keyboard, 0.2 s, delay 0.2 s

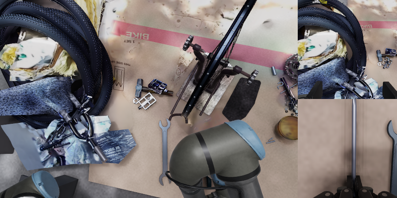R 175 1191 -122, 0 100 0, 100 0 -1, 6. L -557 466 144, 14 87 47, 96 -1 -26, 87. Camera 1217, -12 97 21, 99 12 0

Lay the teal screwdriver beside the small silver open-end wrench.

R> z21
